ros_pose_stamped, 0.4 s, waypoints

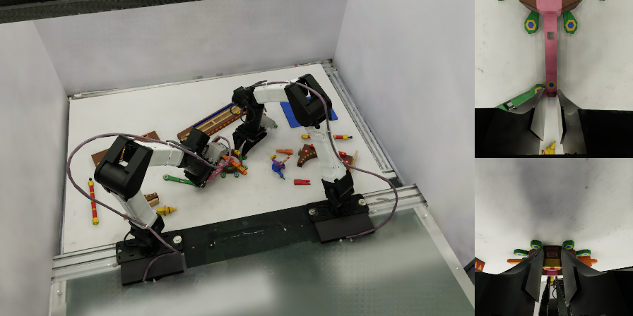R 311 -57 22, -12 17 -98, -82 -57 0, 25. L 199 108 26, 27 -36 -89, -82 -57 -2, 14. Camera -595 162 1148, 61 -14 -78, -22 -98 0
right_pose: {position: {x: 0.3114, y: -0.0565, z: 0.0216}, orientation: {x: -0.880, y: 0.464, z: 0.092, w: 0.049}}
right_gripper: {position: 0.0247}
left_pose: {position: {x: 0.1989, y: 0.1080, z: 0.0260}, orientation: {x: 0.859, y: -0.455, z: 0.212, w: 0.099}}
left_gripper: {position: 0.0140}

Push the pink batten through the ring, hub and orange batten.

right_pose: {position: {x: 0.3111, y: -0.0569, z: 0.0217}, orientation: {x: -0.881, y: 0.462, z: 0.092, w: 0.047}}
left_pose: {position: {x: 0.2037, y: 0.0988, z: 0.0260}, orientation: {x: 0.859, y: -0.456, z: 0.213, w: 0.099}}
left_gripper: {position: 0.0106}
